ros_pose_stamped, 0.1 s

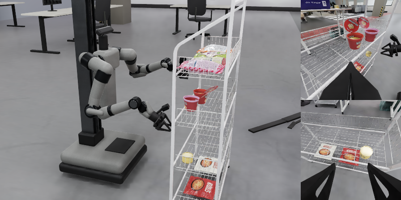R 545 -209 -360, 81 19 -56, 21 -98 -2, 69. L 548 179 -164, 67 -72 -21, -73 -68 -1, 0. Base. Camera 1008 -1840 427, -32 88 -34, 94 34 0
right_pose: {position: {x: 0.5455, y: -0.2085, z: -0.3596}, orientation: {x: -0.878, y: -0.088, z: -0.467, w: 0.060}}
right_gripper: {position: 0.0686}
left_pose: {position: {x: 0.5482, y: 0.1785, z: -0.1643}, orientation: {x: 0.713, y: -0.313, z: 0.576, w: 0.248}}
left_gripper: {position: 0.0000}
base: {forward: 0.0000, left: 0.0000, turn_left: 0.000}

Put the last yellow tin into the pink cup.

right_pose: {position: {x: 0.5457, y: -0.2433, z: -0.3980}, orientation: {x: -0.894, y: -0.050, z: -0.445, w: 0.035}}
left_pose: {position: {x: 0.5483, y: 0.1788, z: -0.1641}, orientation: {x: 0.713, y: -0.314, z: 0.577, w: 0.247}}
